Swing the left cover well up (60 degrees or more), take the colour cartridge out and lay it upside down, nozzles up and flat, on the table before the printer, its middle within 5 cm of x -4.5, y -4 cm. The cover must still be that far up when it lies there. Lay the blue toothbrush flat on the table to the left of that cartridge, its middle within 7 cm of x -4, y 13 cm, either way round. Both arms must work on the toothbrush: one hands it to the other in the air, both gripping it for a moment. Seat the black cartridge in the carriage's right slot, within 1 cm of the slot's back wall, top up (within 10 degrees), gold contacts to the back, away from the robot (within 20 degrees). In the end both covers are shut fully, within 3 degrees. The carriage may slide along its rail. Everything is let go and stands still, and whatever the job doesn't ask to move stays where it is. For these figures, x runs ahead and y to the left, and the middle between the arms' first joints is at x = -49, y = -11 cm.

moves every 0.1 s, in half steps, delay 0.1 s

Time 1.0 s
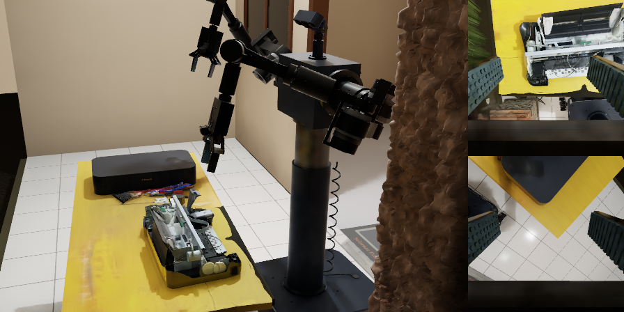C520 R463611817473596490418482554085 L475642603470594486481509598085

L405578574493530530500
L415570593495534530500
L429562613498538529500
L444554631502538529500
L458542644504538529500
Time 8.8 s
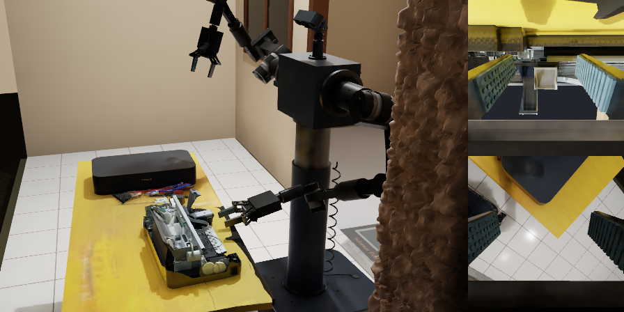C520 R463611817473596490418482554085 L489705652408523469532500405066

L496502499
L497502497
L497504497
L496504499501500498500
L496504499
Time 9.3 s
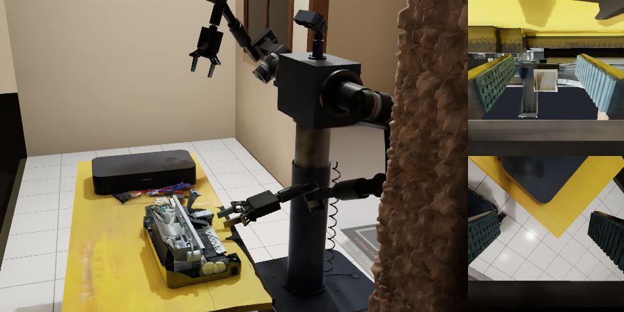C520 R463611817473596490418482554085 L488706651408525469532500405066

L496502499501500496500
L496502499
L497504497
L499504497
hold
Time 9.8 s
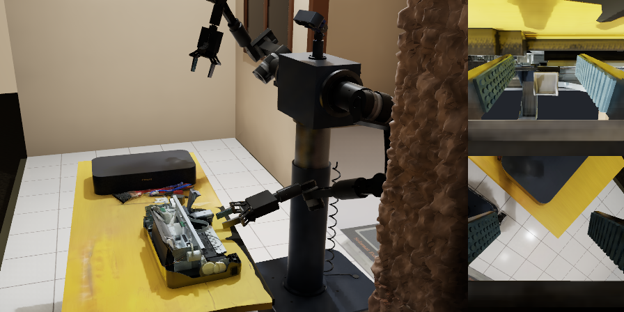C520 R463611817473596490418482554085 L488706651409527470531501405066

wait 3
L496502499501500496473
L492504497501500492473
L491504495501500492460
L491504495503500492473
L484504492503500492476
